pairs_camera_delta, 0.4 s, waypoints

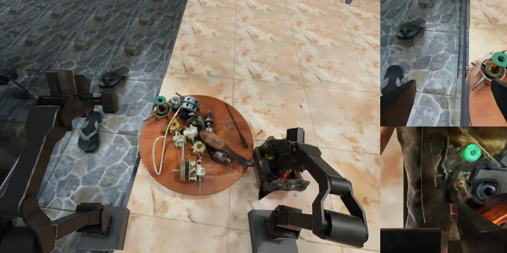R 343 173 845, -2 37 93, 99 -11 7, 4. L -313 -94 692, 1 -32 95, 100 0 -1, 69. Camera 823, 0 -55 -84

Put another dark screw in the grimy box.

R: position x=+7 y=+12 z=+20 rotation rx=+0.0 ry=+0.7 rz=+0.5 grip=-4 | L: position x=+0 y=+0 z=+0 rotation rx=+0.1 ry=-0.1 rz=+0.1 grip=+1
